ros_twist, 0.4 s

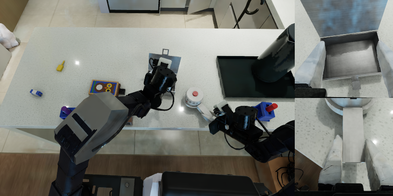R 318 -165 42, 64 46 -62, 58 -82 -1, 26. L 444 35 135, 85 -17 -50, -24 -97 -7, 60. Camera 72 74 691, 43 2 -90, 4 -100 0

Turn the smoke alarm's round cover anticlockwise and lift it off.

right_twist: {linear: {x: -0.032, y: 0.012, z: 0.009}, angular: {x: 0.02, y: 0.00, z: 0.69}}
right_gripper: {position: 0.000}
left_twist: {linear: {x: -0.087, y: 0.018, z: -0.023}, angular: {x: 0.24, y: 0.53, z: -0.31}}
left_gripper: {position: 0.073}
